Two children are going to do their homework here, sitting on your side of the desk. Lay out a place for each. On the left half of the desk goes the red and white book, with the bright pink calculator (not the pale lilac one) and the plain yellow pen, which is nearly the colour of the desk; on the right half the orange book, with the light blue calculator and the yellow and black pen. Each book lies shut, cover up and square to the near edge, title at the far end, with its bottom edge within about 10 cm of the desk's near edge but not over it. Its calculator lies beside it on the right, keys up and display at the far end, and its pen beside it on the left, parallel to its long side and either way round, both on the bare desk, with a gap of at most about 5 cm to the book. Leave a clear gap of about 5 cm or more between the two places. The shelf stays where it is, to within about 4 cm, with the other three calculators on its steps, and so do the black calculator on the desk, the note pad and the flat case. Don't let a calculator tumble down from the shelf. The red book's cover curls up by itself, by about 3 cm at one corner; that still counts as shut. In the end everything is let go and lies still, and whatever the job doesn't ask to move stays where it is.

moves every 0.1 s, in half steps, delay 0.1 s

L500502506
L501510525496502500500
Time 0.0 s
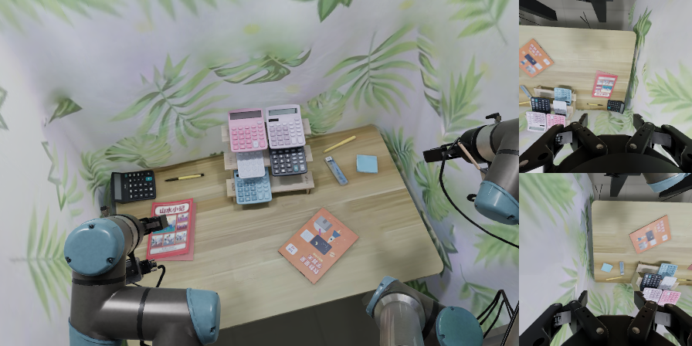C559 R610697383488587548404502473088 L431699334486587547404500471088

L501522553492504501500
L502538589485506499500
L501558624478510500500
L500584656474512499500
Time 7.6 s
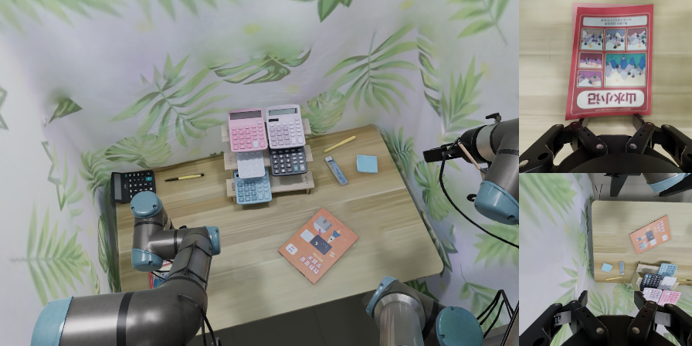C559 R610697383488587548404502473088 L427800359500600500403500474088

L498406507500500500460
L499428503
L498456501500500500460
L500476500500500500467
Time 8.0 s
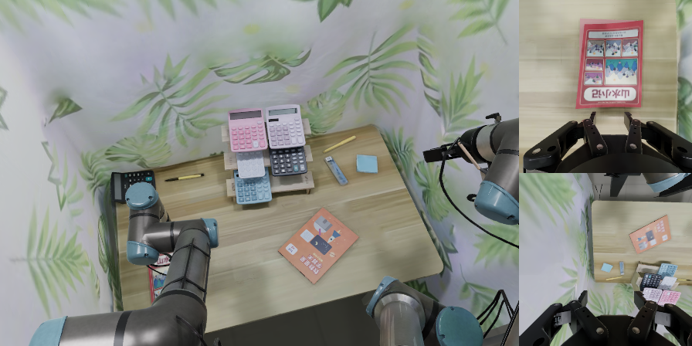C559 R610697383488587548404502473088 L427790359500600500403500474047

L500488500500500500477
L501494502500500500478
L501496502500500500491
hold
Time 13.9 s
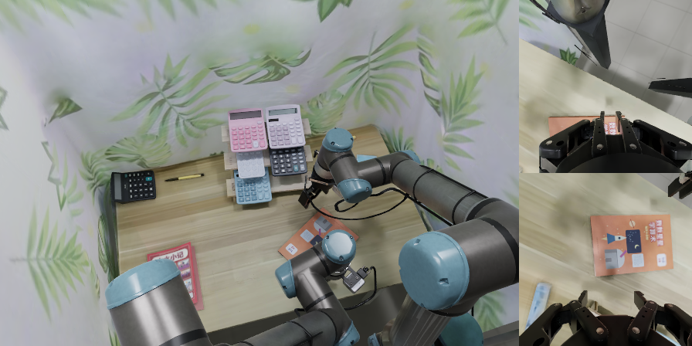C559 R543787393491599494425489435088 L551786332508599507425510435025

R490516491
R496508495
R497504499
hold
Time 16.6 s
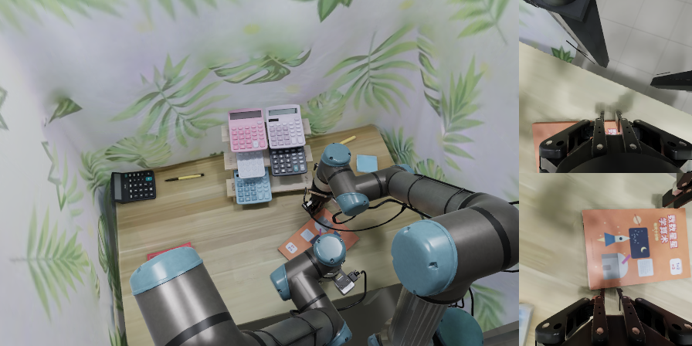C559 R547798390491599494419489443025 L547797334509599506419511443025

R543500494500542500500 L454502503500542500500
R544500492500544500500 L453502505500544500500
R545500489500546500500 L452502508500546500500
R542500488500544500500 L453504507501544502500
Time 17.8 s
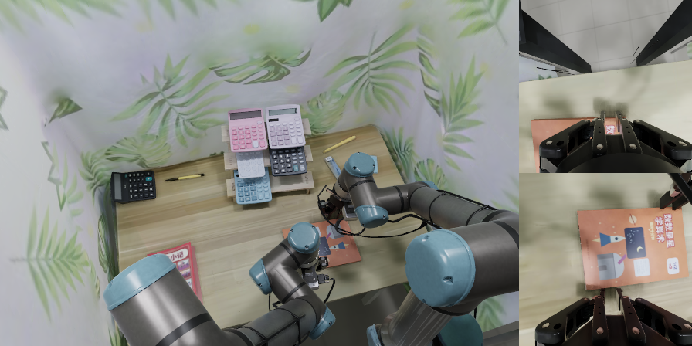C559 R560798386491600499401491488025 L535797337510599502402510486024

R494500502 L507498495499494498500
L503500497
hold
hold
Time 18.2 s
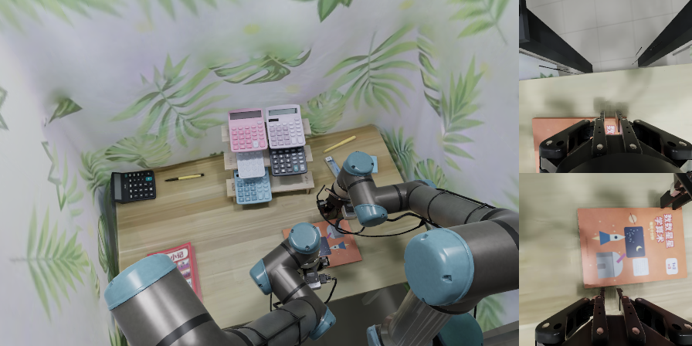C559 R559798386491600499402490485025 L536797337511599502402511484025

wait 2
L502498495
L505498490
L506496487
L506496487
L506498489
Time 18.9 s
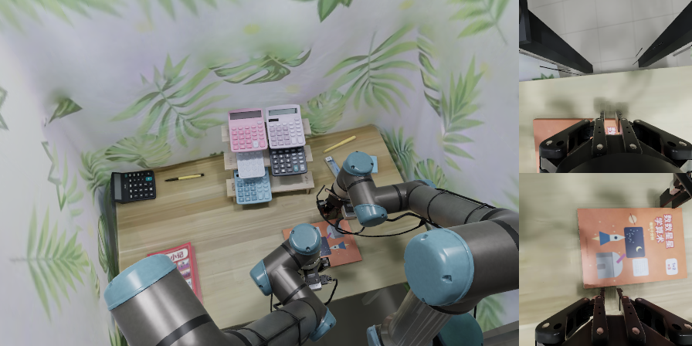C559 R559798386491600499402491485025 L537797336511599502402511483025

L508500493
L509502495
L509504496
L507504497
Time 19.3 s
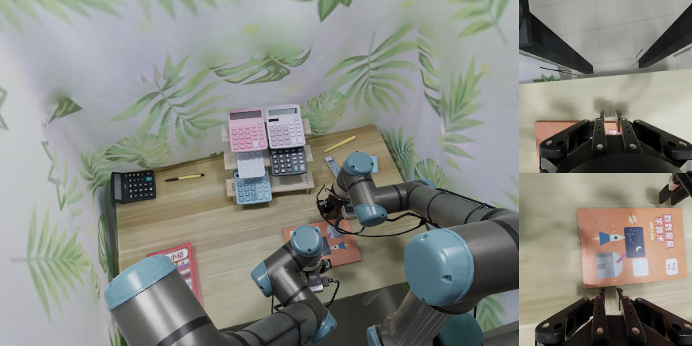C559 R559798386491600499402491485025 L537797335511599502402511483025

L507504497
L507504497
L506504498
L504504500
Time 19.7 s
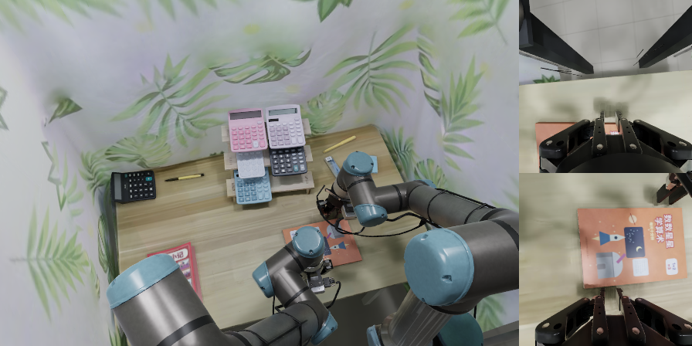C559 R559798386491600499402491485025 L538797334511599502402511483025

R502500499501498502500 L505506502
L503506503
L503506503
L504504505
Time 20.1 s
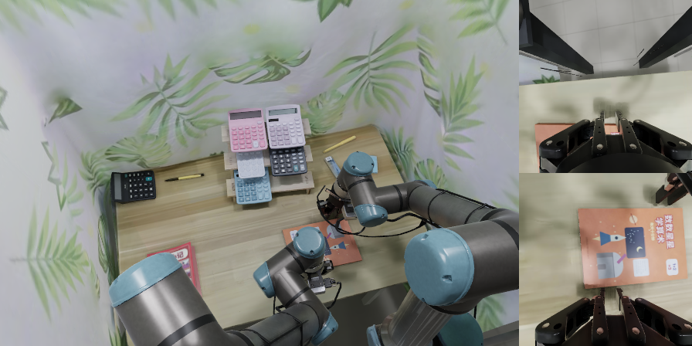C559 R559798386490600499402490485025 L539798334511599501402511483025

L503502507
L501502508
R499500498 L500500511
L499500509
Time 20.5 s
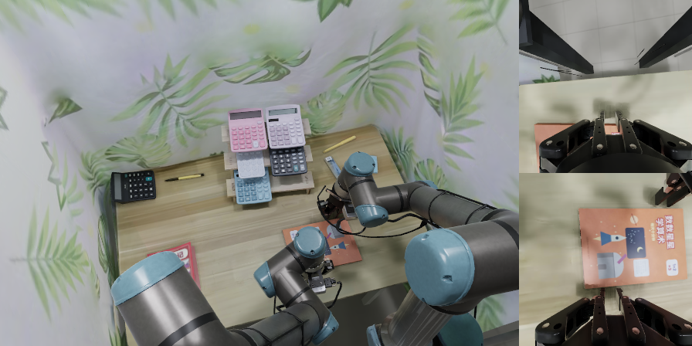C559 R559798386490599499402490484025 L539798335511599501402511483025

L500500506
L500500504
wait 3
R506500498499502498500 L497500508500506504500
R509500496499506498500 L490500513500512504500
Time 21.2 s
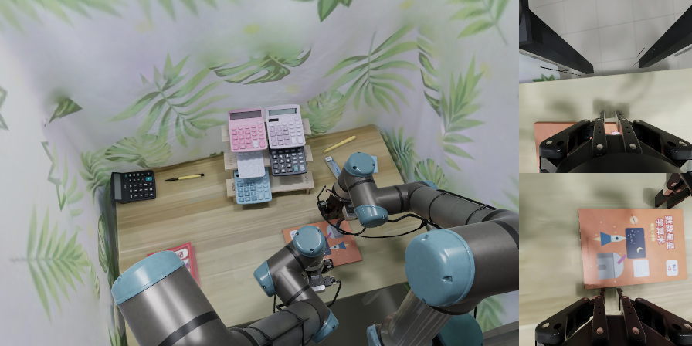C559 R559798386490599499402490485025 L539798336511599502402511484025

R520502490499516498500 L480500516500520506500
R527502485499526496500 L473500519500528506500
R533502481500536496500 L466502522500536506500
R538502477500542494500 L463502525500542506500
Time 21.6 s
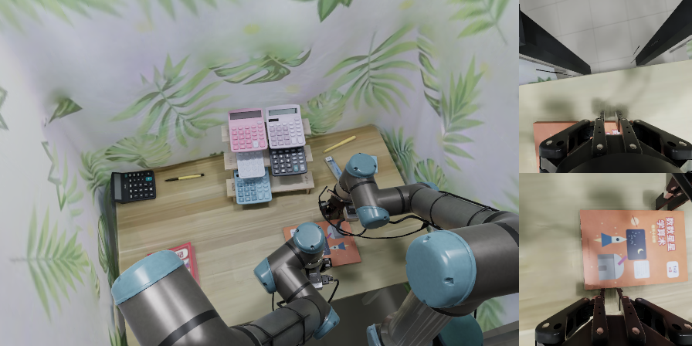C559 R561798385491600499401491492025 L536798338508600501401509493025

R534502478500540494500 L466502522500540506500
R534502476500542494500 L464502524500542506500
R535502474500542494500 L465502526500544506500
R532502477500538496500 L468502523500538506500
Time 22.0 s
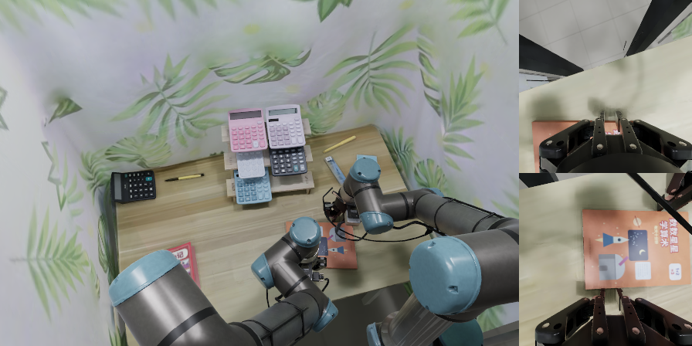C559 R565798382493600500401493509025 L532798341506600500401506510025

R530502473499540496500 L468502527500540506500
R530502471498542494500 L468502529500542506500
R526500473498540494500 L472500528502538506500
R525500469498542494500 L473500530502542506500
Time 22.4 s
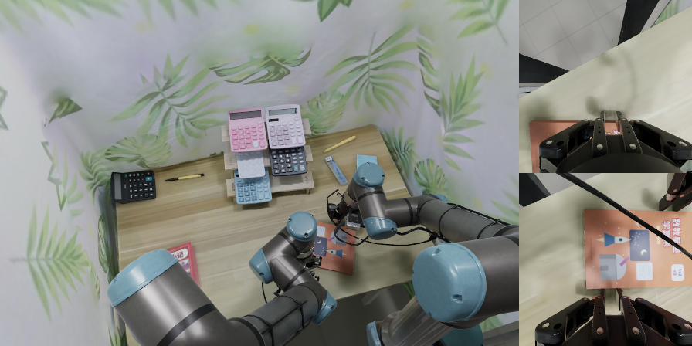C559 R569798379495600501404495526025 L528799344503600499404503527025

R526502466498544494500 L472500532502544506500
R522502468498540494500 L475502531502540506500
R521502466498542494500 L476502533502542506500
R520502462498542494500 L477502535502542506500
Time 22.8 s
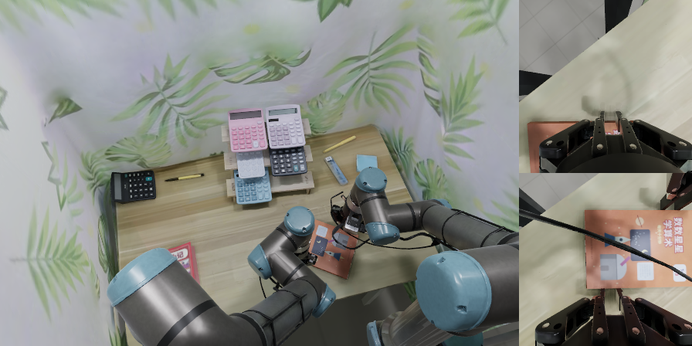C559 R572798374498600501410498544025 L525799348501600500411501545025

R517502466499538496500 L479502534501538504500
R515502462497540497500 L480500536501540502500
R515502460497542499500 L481500540501542502500
R512500463497540499500 L484500536501540502500
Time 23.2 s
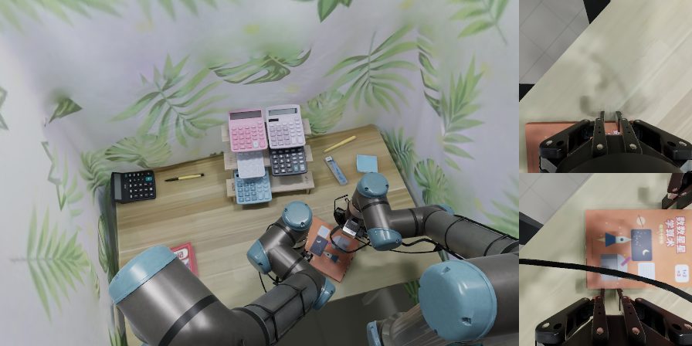C559 R573798370500600500418499557025 L523799352500600500418500558025

R510500460500542500500 L485500538500542500500
R509500458500544500500 L487500539500544500500
R506500461500540500500 L488500537500538500500
R504500460500542500500 L491500538500540500500
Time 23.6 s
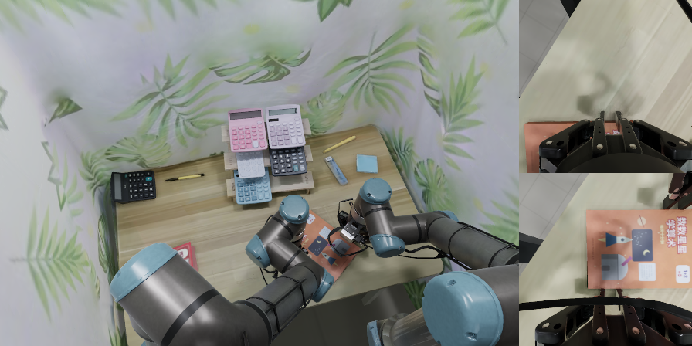C559 R575798365500600500431500572025 L521799357500600501431499573025

R503500458500542500500 L492500540500542500500
R500500461500538500500 L495500536500538500500
R499502458500540500500 L496500540500542500500
R496502456500542500500 L499500541500542500500
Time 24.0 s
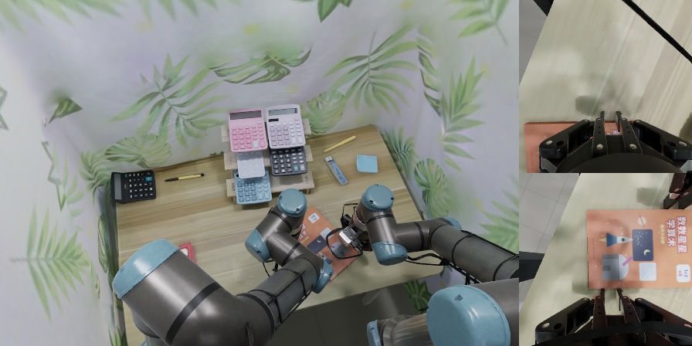C559 R575798361500600500442500581025 L520799361500600501443499582025

R496502461500538500500 L499500537500540500500
R492502458500540500500 L500502539500540500500
R490500457500542500500 L503502540498542501500
R491500465500536500500 L502502533498536501500
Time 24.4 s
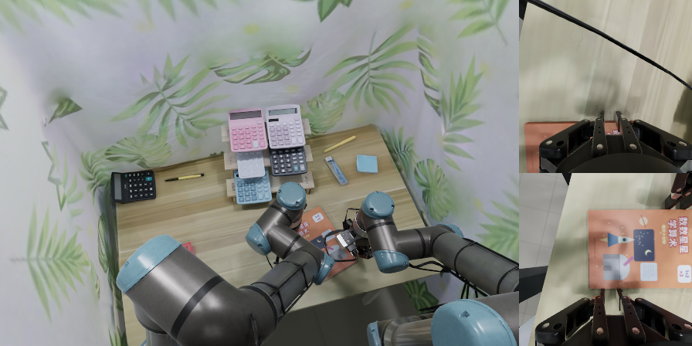C559 R574798356500600501457499590025 L520799366500600501457499590025

R489500466498536501500 L504500533498534501500
R489500466498534501500 L505500530500534500500
R488500470498530501500 L506500528500530500500
R489500472500528500500 L507500523500528500500
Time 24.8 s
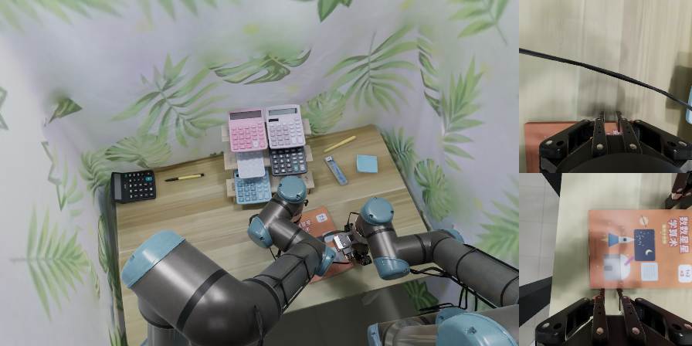C559 R573798352500600500472500596025 L521799371500600501473499596025

R491502478500522500500 L505500519500522500500
R491502482500518500500 L504500516500518500500
R495502487500512500500 L504500511500512500500
R496500491500508500500 L503500507500510500500
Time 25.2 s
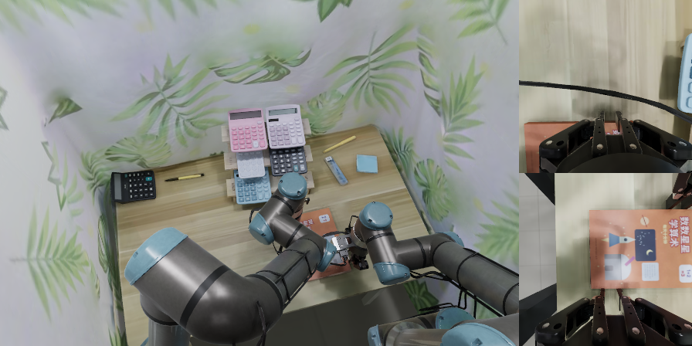C559 R572798349500600500479500598025 L521799373500600501480499598025

R500500496 L499500503500506500500
R504498499 L496498500
R511484502 L489486498
R519470504 L481472496
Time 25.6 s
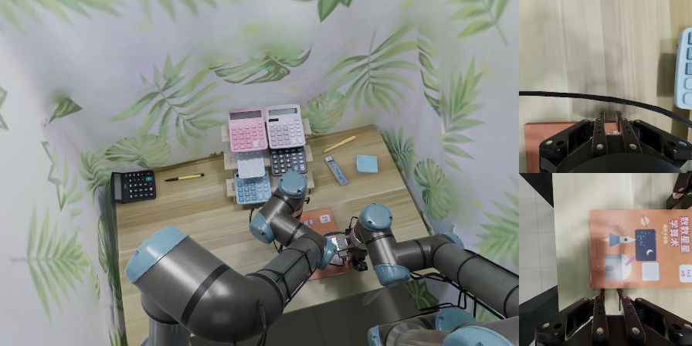C559 R572798349500600501481499598025 L521799373500600501482499598025

R532448516500502500517 L455436496500500500533
R541430529500500500517 L429408495500500500533
R539436528500500500517 L429408495500500500533
R534448526500496500517 L437418497500500500533
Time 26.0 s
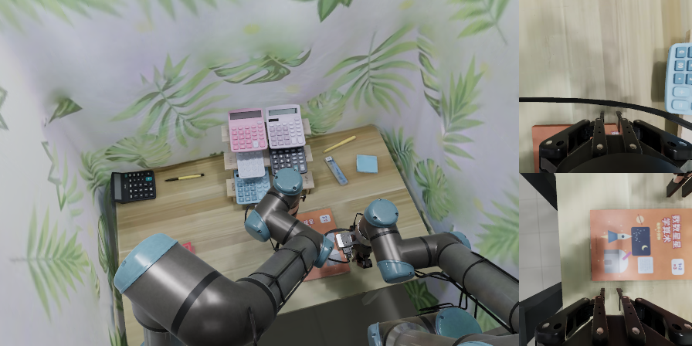C559 R575792351500600500482500598034 L515791373500600501482499598039

R524462518500496500508 L450434498500500500519
R519472516500494500500 L459448499
R516476513500494500500 L463454499
R513478512500492500500 L466458500
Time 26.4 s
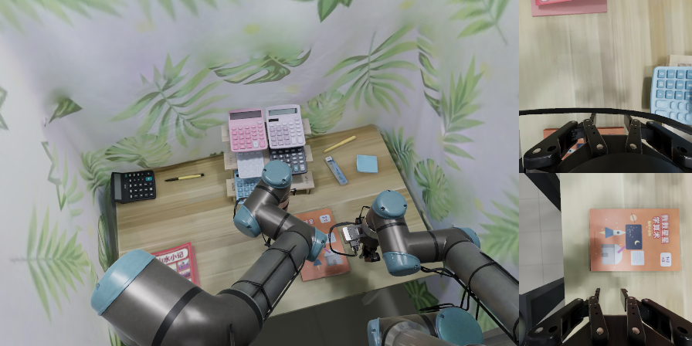C559 R578788353500600500480500598042 L509784373500600501482499598058

R513480512500492500500 L468458500
R513480512500492500500 L468458500
R510484509 L474466499
R510484509 L474468499
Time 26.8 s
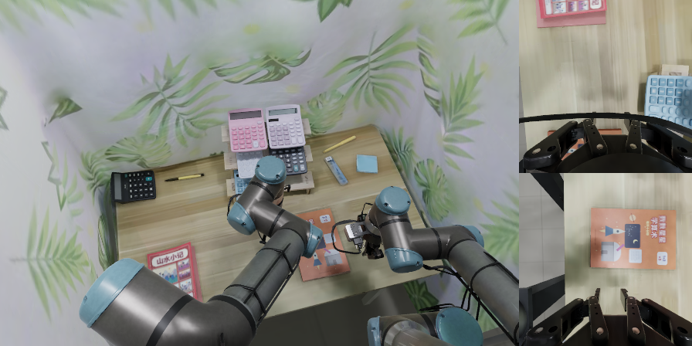C559 R580785354500600500477500597042 L505779373500600501482499598058

R510484509500494500500 L474468499
R511482511500494500500 L472464500
R513482510500494500500 L471462498
R513480510500492500500 L470460499
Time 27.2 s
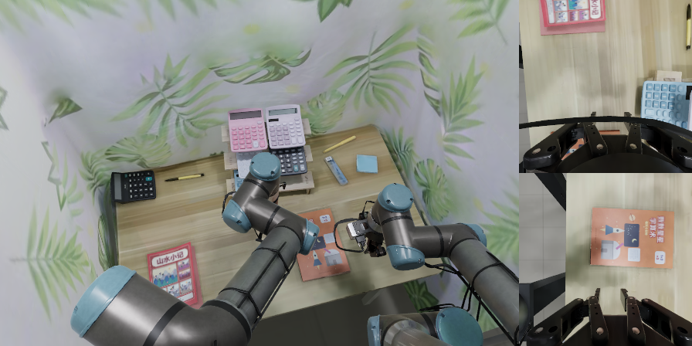C559 R581783355500600500474500597042 L502775373500600501482499598058

R513480512500492500500 L470460499
R513480512500492500500 L470460499
R513480512500492500500 L470460499
R510484509 L476468499
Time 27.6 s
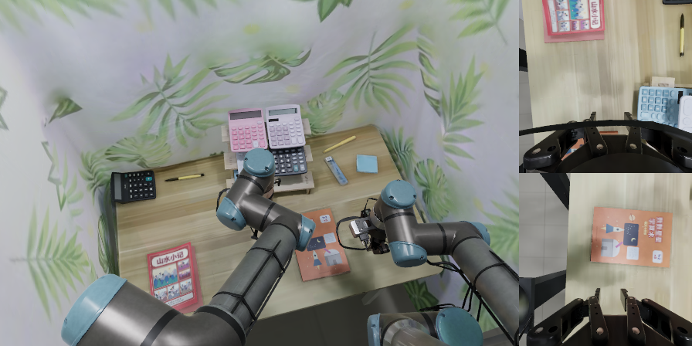C559 R582781356500600500471500596042 L499771373500600501482499598058

R510484509 L476468499
R510484509500494500500 L474466499
R511482511 L472464500
R511482511500494500500 L470462499
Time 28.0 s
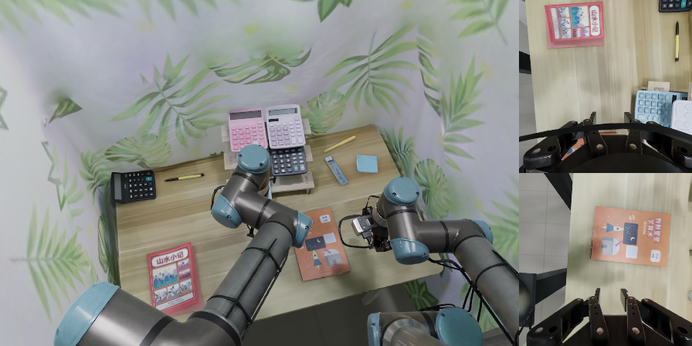C559 R584779357500600500469500595042 L495767373500600501482499598058

R513482510500494500500 L470460499
R513480510500492500500 L470460499
R513480510500492500500 L470460499
R513480512500492500500 L470460499
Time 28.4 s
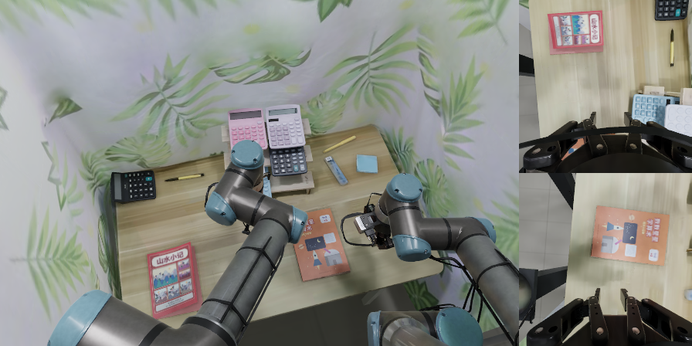C559 R585777359500600500467500594042 L492762373500600501482499598058

R510484509 L476468499
R510486509 L476468499
R510486509500496500500 L478470498
R510486509500496500500 L478472500
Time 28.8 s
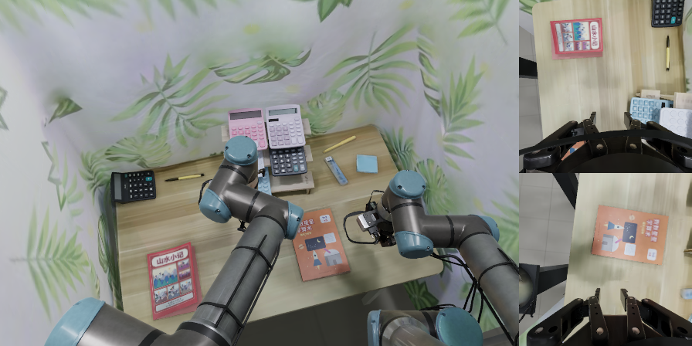C559 R586775360500600500464500593042 L488758373500600501482499598058

R509486507 L478472500
R507488508500494500500 L480474499
R507488508 L482476498
R507490506 L484478498
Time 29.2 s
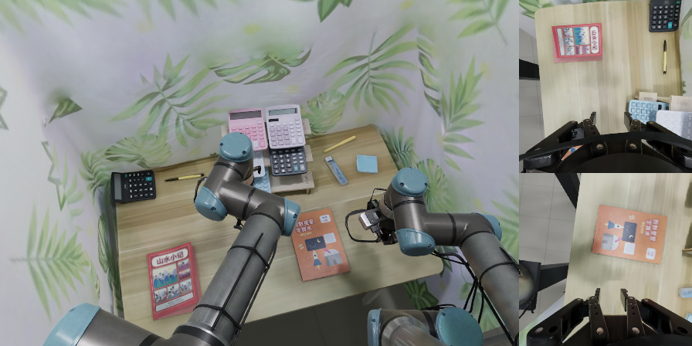C559 R587774360500600500463500593042 L486755373500600501482499598058

R507490506 L485480499
R507490506500496500500 L487482499
R506492504 L487482499
R506492504 L489484500
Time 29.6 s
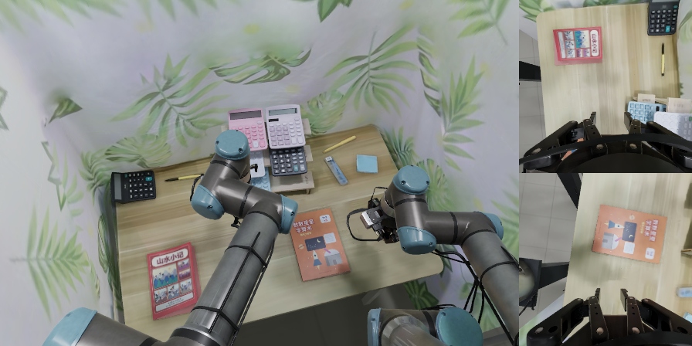C559 R588773361500600500461500592042 L484753373500600501482499598058

R504492505 L491486499
R504494505 L491486499
R504494505 L493488498
R503494503500498500500 L493488498
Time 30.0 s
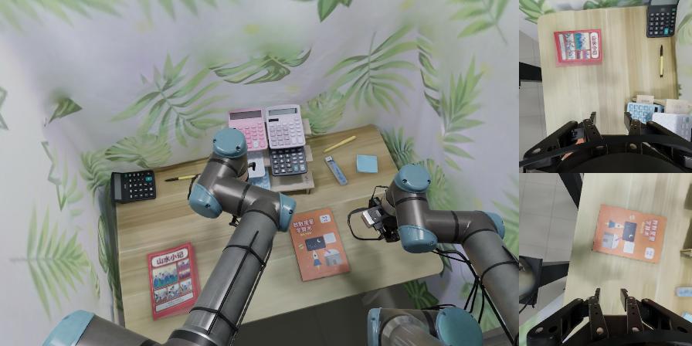C559 R588772361500600500460499592042 L483752373500600501482499598058

R503496503 L493490498
R503496503 L495490498
R503496503 L496492500
R503496503 L496492500
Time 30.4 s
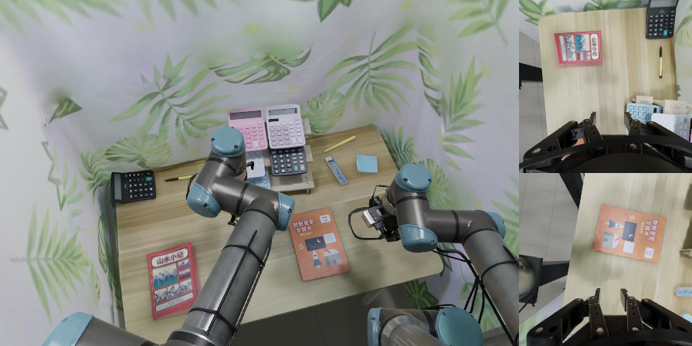C559 R588772362500600500460500592042 L482751373500600501482499598058

R503496503 L496492500
R503496503500498500500 L496492500
R503496503 L495492498
R503496503 L495490498
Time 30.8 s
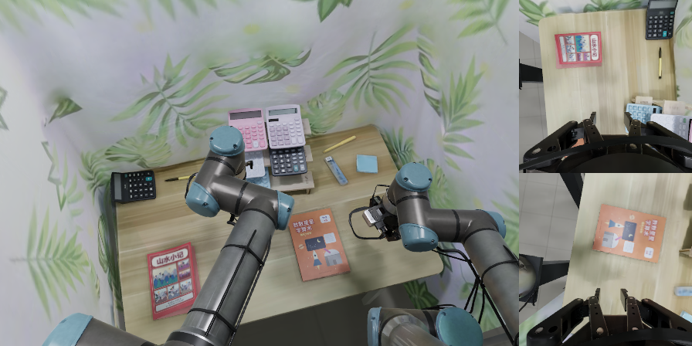C559 R589771362500600500459500591042 L481750373500600501482499598058

R503496501 L495490498
R503496501 L496490500
R503496501 L496492500
L497494499
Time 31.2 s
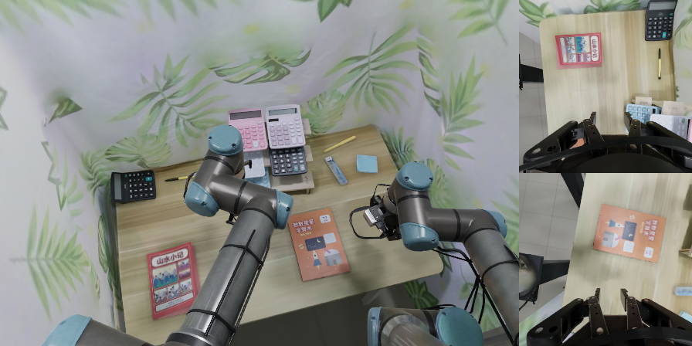C559 R589771362500600500459500591042 L481749373500600501482499598058

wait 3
L496504512
L481520546
L458548596
L428584648
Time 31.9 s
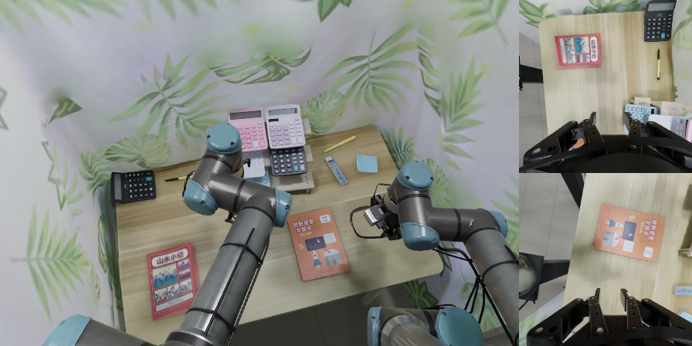C559 R589771362500600500459499591042 L479750375500600501482499598058

L393622689
L406608656
L378636667
L358658664
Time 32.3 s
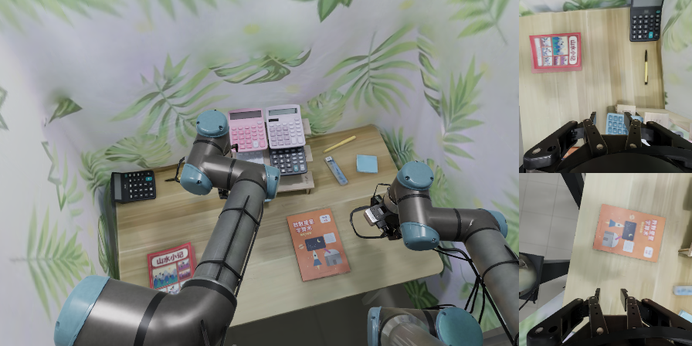C559 R589771362500600500459499591042 L469762395500600501482499598058

L383630629
L368646624498500501500
L371642605
L389624584
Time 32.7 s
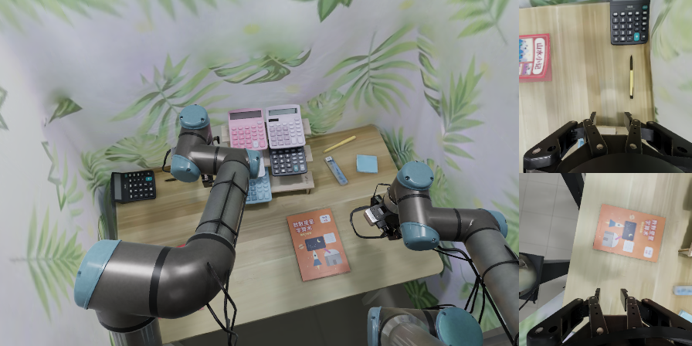C559 R589771362500600500459499591042 L451781413500600501482499598058

L417592558
L448560533
L472534517
L486518508
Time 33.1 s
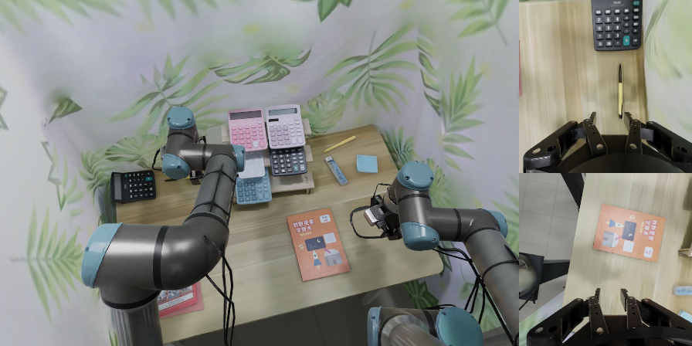C559 R589771362500600500459499591042 L444789419500600500482500598058

L493510505
L497506503
L498506501
L498506501
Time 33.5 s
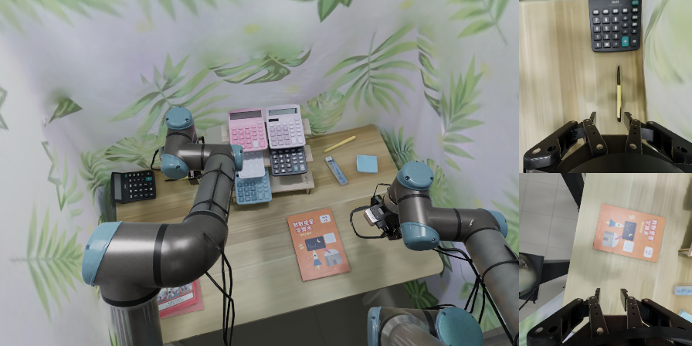C559 R589771362500600500459499591042 L443790419500600500482500598058

L500506500
L500504500
L490512502
L482520503
L472528506500498500500
L467532509
L469532508
L476536505
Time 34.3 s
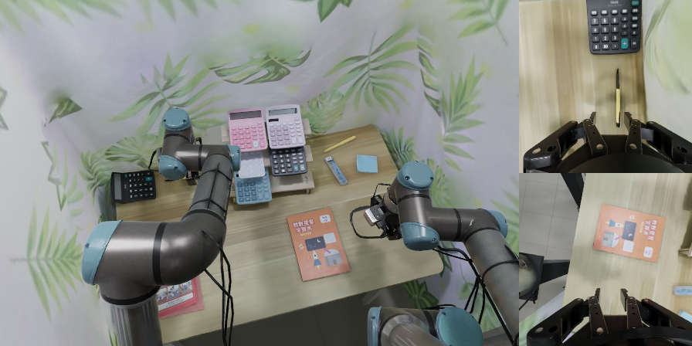C559 R589771362500600500459499591042 L440792420500600500482500598058

L484542504
L492536501
L496534500
L497530499
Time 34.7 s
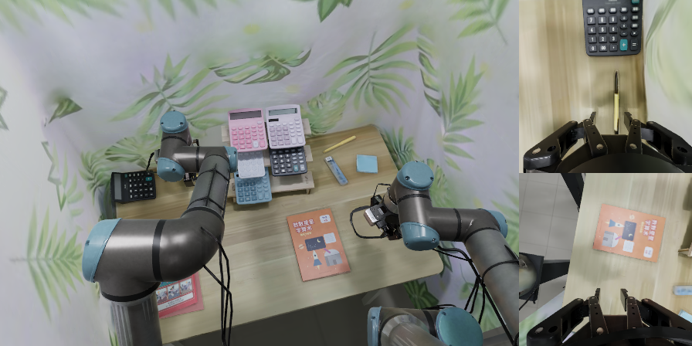C559 R589771362500600500459499591042 L438796421500600501482499598058

L499524498498500501460
L499518498498500501460
L499514498498500501460
L499510498
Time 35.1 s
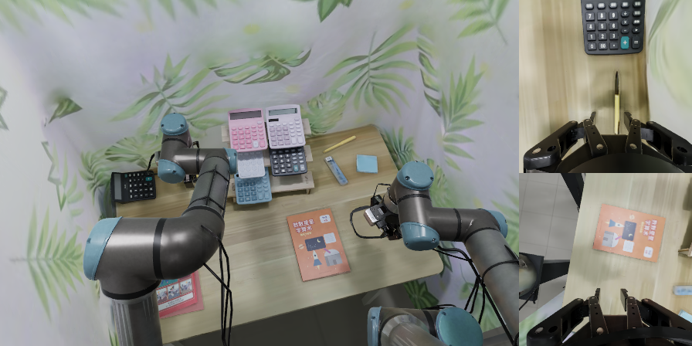C559 R589771362500600500459499591042 L438798421500600500482500598043

L499508498500500500460
L499506498500500500471
L500504500500500500482
L501504497500500500482
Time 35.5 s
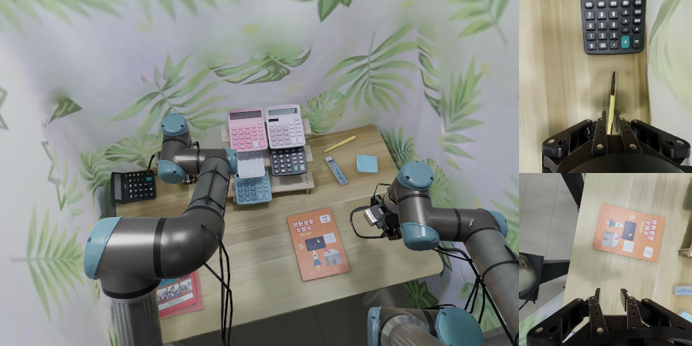C559 R589771362500600500459499591042 L438799421500600500482500598010

L501502497500500500490
L501502497500500500490
L502490495500500500490
L503478490
L510458477
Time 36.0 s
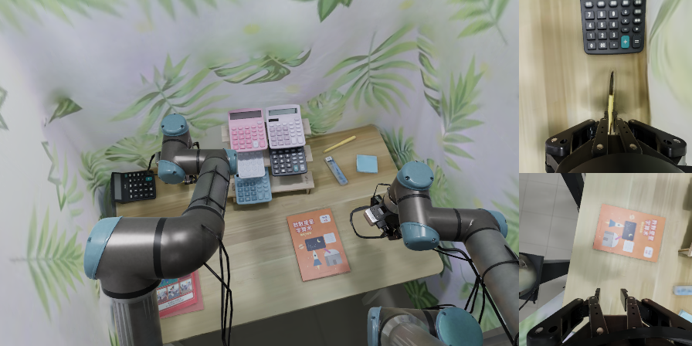C559 R589771362500600500459499591042 L438798420500600500482500598010

L519440465
L533410440500482500490
L544386421500466500490
L556366406500450500490
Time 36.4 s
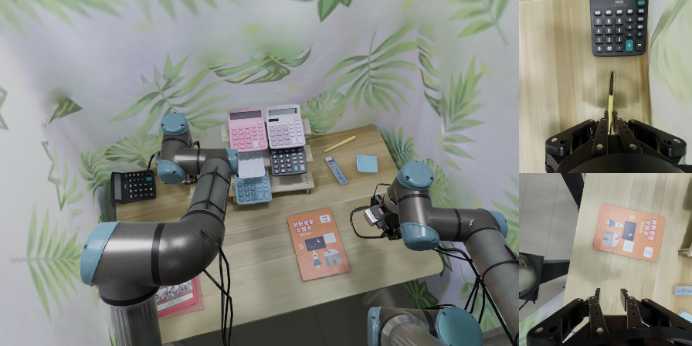C559 R589771362500600500459499591042 L440791415500600500478500598010

L545392423500456500490
L547386417500452500490
L550382412500448500490
L555368404500442500490
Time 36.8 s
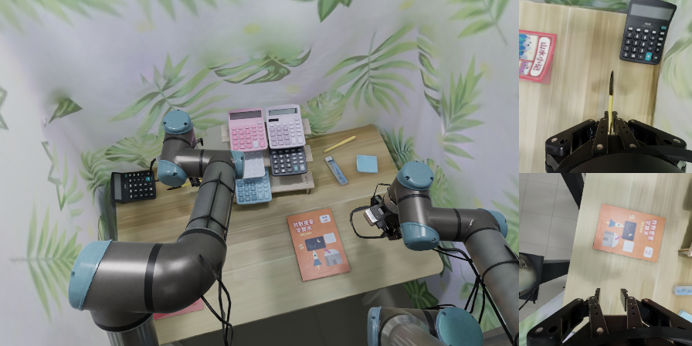C559 R589771362500600500459499591042 L447775404500600500456500590010

L558358396500436500490
L546388418500450500490
L547386415500448500490
L535418439500464500490
